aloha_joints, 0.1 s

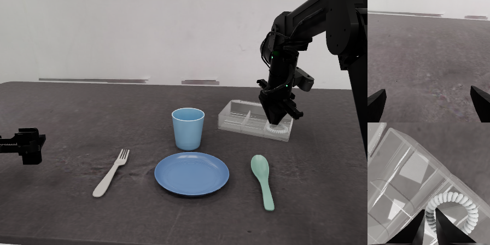R joints 9 130 109 -57 3 77, 486 -235 31, 21 -2 -98, -91 -36 -18, 10. L joints -8 0 1 -17 -5 -6, 230 287 93, 96 -4 -27, -2 -100 8, 88. Camera -234 -62 359, 90 7 -42, 8 -100 0
[-0.147, -0.001, 0.016, -0.292, -0.089, -0.097, 1.00, 0.161, 2.269, 1.908, -0.996, 0.052, 1.349, 0.12]

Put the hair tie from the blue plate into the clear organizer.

[-0.147, -0.001, 0.016, -0.292, -0.089, -0.097, 1.00, 0.163, 2.274, 1.903, -0.993, 0.060, 1.350, 0.00]
